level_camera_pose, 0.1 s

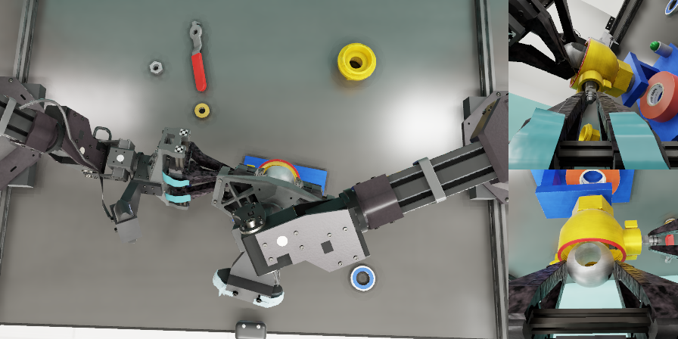R 43 645 100, 14 88 45, -96 2 27, 47. L -30 676 109, 99 1 -15, -7 90 -42, 11. Camera 811, 1 98 18, 100 -1 0
R511661275514588545404502527047 L492669277599501485493590458011

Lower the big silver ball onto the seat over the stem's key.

R510662275515588546404502527028 L492669277599501485493590458000
